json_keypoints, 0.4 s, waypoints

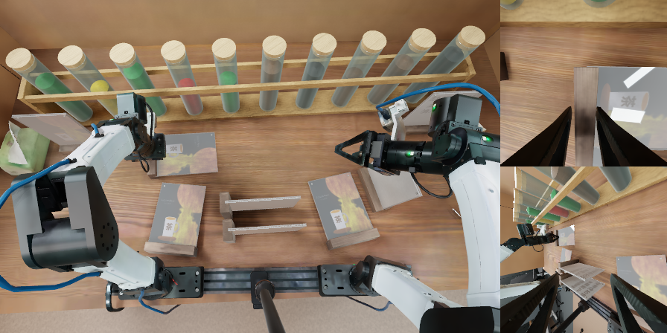R 266 -191 233, 32 67 -67, 3 -71 -70, 72. L 349 306 43, 19 14 -97, 11 -99 -12, 33. Camera 62 27 786, 31 -1 -95, -2 -100 0
{"right": {"points": [227.7, -271.0, 313.4, 264.6, -158.0, 264.8, 267.1, -223.5, 200.7]}, "left": {"points": [325.8, 288.8, 159.2, 352.0, 279.8, 39.5, 346.3, 332.1, 46.0]}}

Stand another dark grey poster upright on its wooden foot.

{"right": {"points": [216.3, -262.8, 275.3, 266.2, -144.9, 263.9, 263.1, -187.3, 182.5]}, "left": {"points": [324.7, 288.8, 157.9, 347.9, 294.3, 39.8, 346.0, 314.1, 42.1]}}
